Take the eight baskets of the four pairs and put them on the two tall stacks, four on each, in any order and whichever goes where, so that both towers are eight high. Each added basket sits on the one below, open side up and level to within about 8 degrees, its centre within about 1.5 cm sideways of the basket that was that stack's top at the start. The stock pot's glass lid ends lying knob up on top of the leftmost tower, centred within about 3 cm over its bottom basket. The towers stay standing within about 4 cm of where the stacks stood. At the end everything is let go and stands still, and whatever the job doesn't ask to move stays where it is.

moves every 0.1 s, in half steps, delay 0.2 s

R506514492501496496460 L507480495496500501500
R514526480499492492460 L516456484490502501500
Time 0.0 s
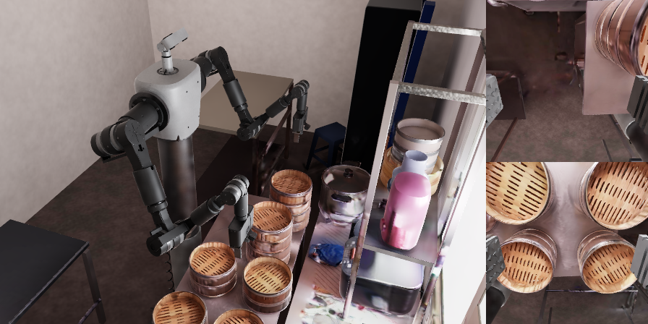C535 R502790525502600496466497406080e440780534 L572793729499600501466500406080e516780739

R521556463500482483477 L532418470477502502500
R528578448499472473495 L542388462465500502500
R516594443499466466500 L549372459456500503500
R504602446501458461500e364548482 L549368459451500505500
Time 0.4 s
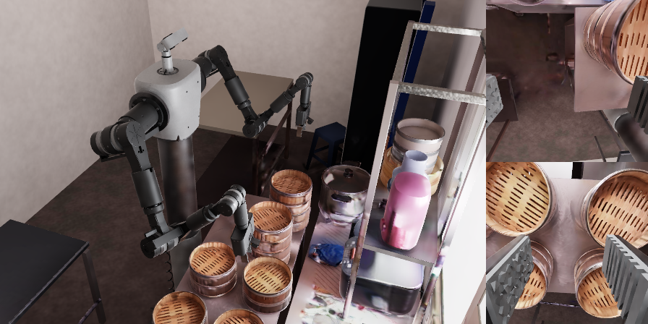C535 R508800518517598498480502402043e429785534 L577778725496599486467485407080e524770735

R470606458501458461500e335548490 L549366459448500503500
R442608468501460461500 L549366459450500503500
R425604480501466468500 L546368462457500505500e552398498
R418596489501472474500 L544370463461500503500e546406511
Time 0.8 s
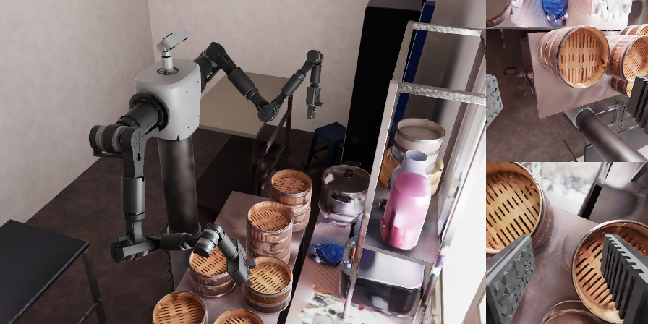C535 R507820510548587511516503401042e402794534 L587752718491587451469451419080e536750729

R437568495500480483500 L534404477475500500500
R455548499502492493500 L522434484487502498500
R483520500 L511464488493502498500
R497504499 L504486492e505498507
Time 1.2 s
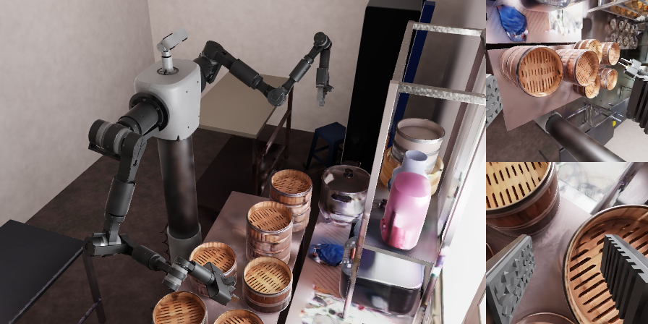C535 R495834509558579519530501405042e381797538 L594734713489576436470436429080e543735729

L500496494e501504508
hold
L501498496
L501496496
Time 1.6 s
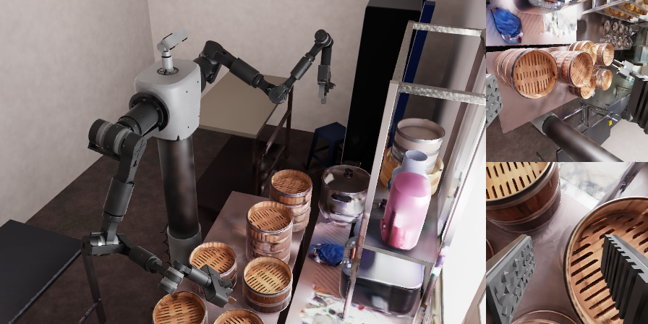C535 R493836509558579520531501405042e379798539 L595731712489574434470434431080e545733730

L499496496
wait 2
R501522502500498500494
R503542503498498501494
R504566505
R503582508
R500578506
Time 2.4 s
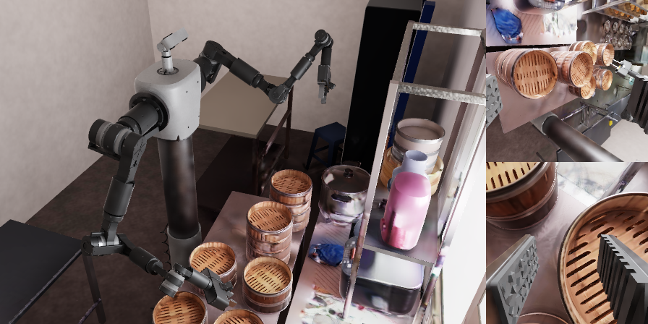C535 R494843508558579519532499405037e379798540 L595731712489574434470434431080e545733730

R499570504
R499552504
R499534504
R501516502
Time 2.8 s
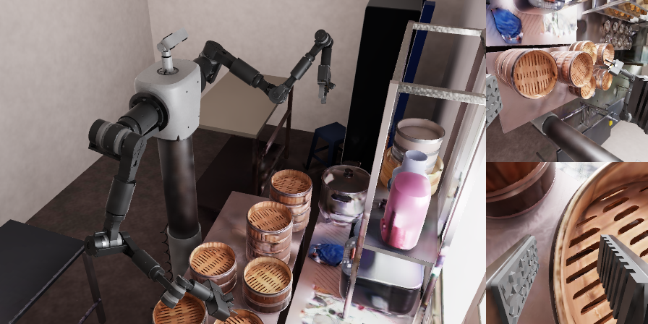C535 R493858508558579519532500405037e380799543 L595731712489574434470434431080e545733730

R501504502
hold
hold
hold
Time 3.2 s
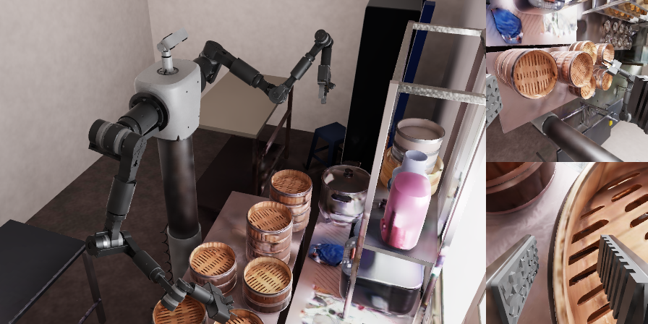C535 R494860509558579519532500405037e381800544 L595731712489574434470434431080e545733730

hold
R500500500500500500463
R500500500500500500463
R500500500500500500481
R500500500500500500490
R500500500500500500490
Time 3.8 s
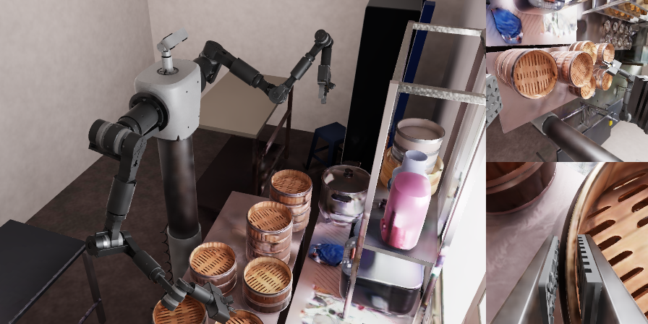C535 R494860509558579519532500405011e381800544 L595731712489574434470434431080e545733730

R499500498500500500490
R500482500
R500466500
R516438520499494498490
R529414541499490498490
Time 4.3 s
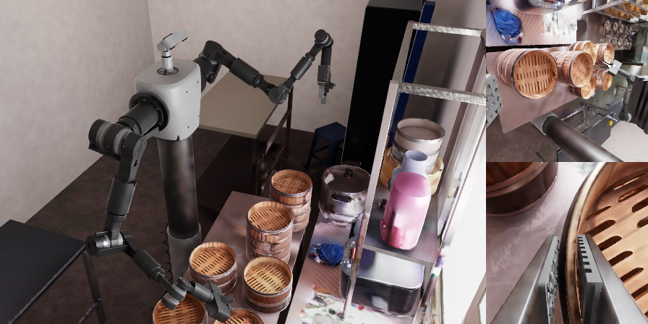C535 R494858510558579520531501405011e381799544 L595731712489574434470434431080e545733730

R544406559497484499490
R553406572497478499490
R558410581499474498490
R560414585499474498490
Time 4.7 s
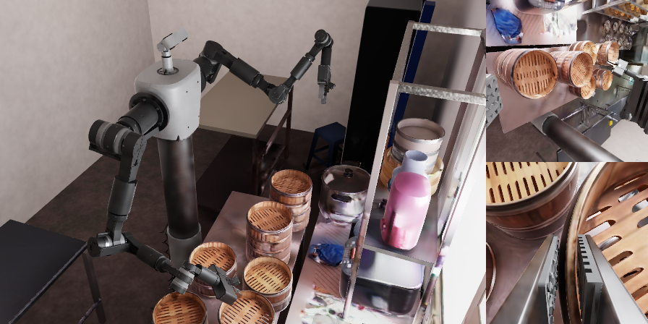C535 R500841520555579525540501408011e385799542 L595731712489574434470434431080e545733730

R560420591499472498490
R559424596499470496490
R555426601499468498490
R550428605499468498490
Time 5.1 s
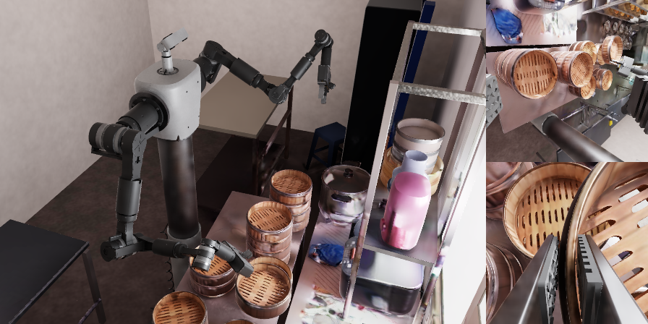C535 R513823541548580537560501420011e401796538 L595731712489574434470434431080e545733730

R547432609499466496490
R541438615501464497490
R536446621501464497490
R533452624499464498490
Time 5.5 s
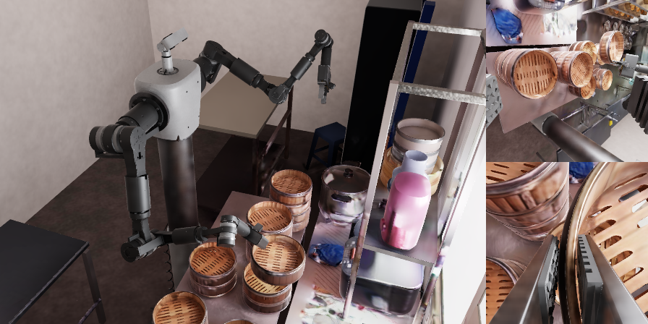C535 R521810565537580548578501438011e418792539 L595731712489574434470434431080e545733730

R527464630502464499490
R526470633501464497490
R519480633501464497490
R518488634502464499490
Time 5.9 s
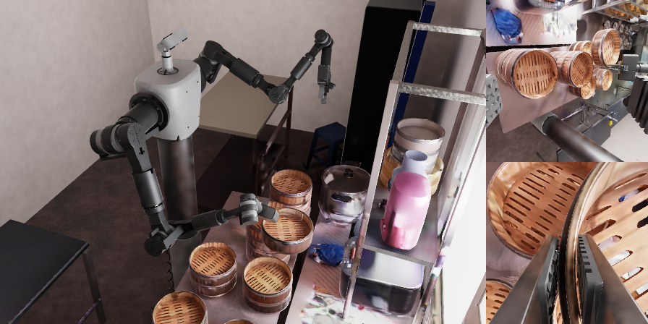C535 R527803592523579556592501461011e435787547 L595731712489574434470434431080e545733730

R516492636500466500490
R516490636500468500490
R514490637502468499490
R514492637502468499490
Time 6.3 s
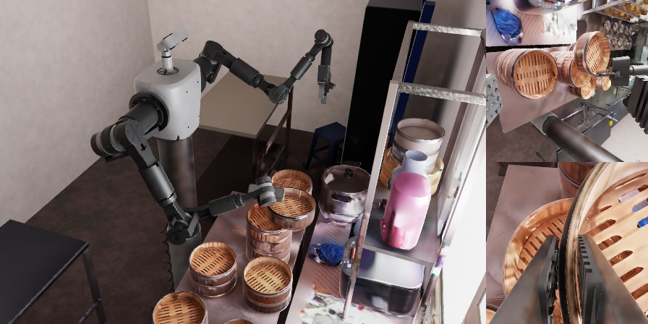C535 R530802620508579560599501485011e448782560 L595731712489574434470434431080e545733730

R514494637502470499490
R515492639502472499490
R513492638500476500490
R512494636500478500490
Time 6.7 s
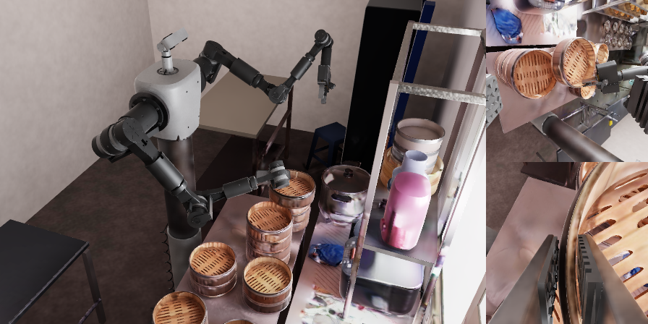C535 R533802644496579561600501505011e458774574 L595731712489574434470434431080e545733730

R511500615502482499490e544434559
R507504593502488499490e536440542
R505520545498494501490
R500530513
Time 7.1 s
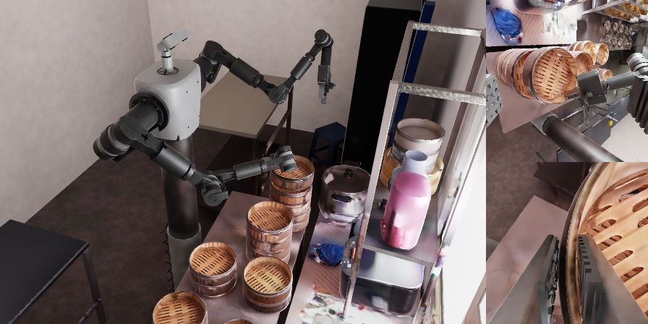C535 R535803671488578561598500519012e467762589 L595731712489574434470434431080e545733730

R499520503
R498506501
hold
hold
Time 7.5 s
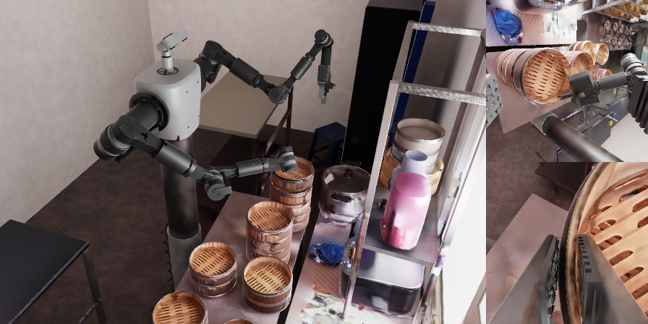C535 R536807674486579560598501520012e469759591 L595731712489574434470434431080e545733730

R497512499
R497526499
R497526499
R497520499
R499510498e504496488
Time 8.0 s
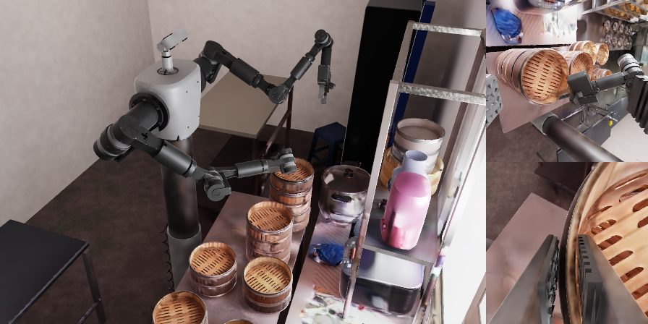C535 R536811674486579560598501521012e469759591 L595731712489574434470434431080e545733730

Re506494487
R501502496
hold
hold
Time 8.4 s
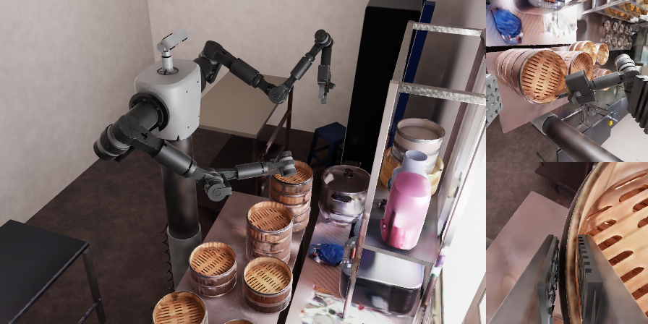C535 R535813674486579560598501521012e469759590 L595731712489574434470434431080e545733730

hold
R500500500500500500530
R500500500500500500530
R500476500500500500517
R500452500
